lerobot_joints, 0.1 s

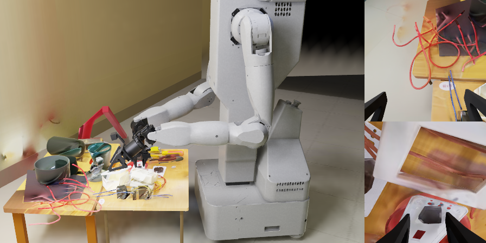R joints -14 -8 37 72 74 -12 79, 494 -20 19, 0 0 -100, 93 35 0, 40. L joints -5 9 0 -97 0 39 1, 603 286 175, 79 7 -60, -2 -99 -15, 89. Torso joints -558. Base. Camera 459 1784 908, -9 -93 -34, -99 10 0
{"right_j1.pos": -14.0, "right_j2.pos": -7.8, "right_j3.pos": 37.1, "right_j4.pos": 72.2, "right_j5.pos": 73.7, "right_j6.pos": -11.6, "right_j7.pos": 78.9, "right_grip.pos": 45, "left_j1.pos": -5.3, "left_j2.pos": 8.7, "left_j3.pos": -0.1, "left_j4.pos": -97.1, "left_j5.pos": -0.3, "left_j6.pos": 39.2, "left_j7.pos": 0.6, "left_grip.pos": 99, "t1.pos": -558.4, "forward.pos": 0.0, "left.pos": 0.0, "turn_left.pos": 0.0}

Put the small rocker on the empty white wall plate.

{"right_j1.pos": -14.2, "right_j2.pos": -7.8, "right_j3.pos": 37.1, "right_j4.pos": 72.0, "right_j5.pos": 73.6, "right_j6.pos": -11.4, "right_j7.pos": 78.9, "right_grip.pos": 0, "left_j1.pos": -5.3, "left_j2.pos": 8.7, "left_j3.pos": -0.1, "left_j4.pos": -97.1, "left_j5.pos": -0.3, "left_j6.pos": 39.2, "left_j7.pos": 0.6, "left_grip.pos": 99, "t1.pos": -558.4, "forward.pos": 0.0, "left.pos": 0.0, "turn_left.pos": 0.0}
